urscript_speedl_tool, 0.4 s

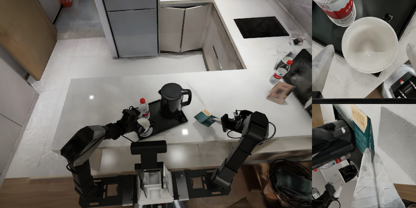R 351 927 469, -58 55 60, 31 83 -47, 1. L -114 884 428, 40 76 52, 79 0 -61, 100. Camera 1022, -2 84 54, 100 2 0

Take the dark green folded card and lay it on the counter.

speedl(in_tool([0.016, 0.049, 0.044, -0.01, -0.02, -0.02]), a=5) # right
rq_move(255) # right
speedl(in_tool([0.000, 0.000, 0.000, 0.00, 0.00, 0.00]), a=5) # left
rq_move(0) # left
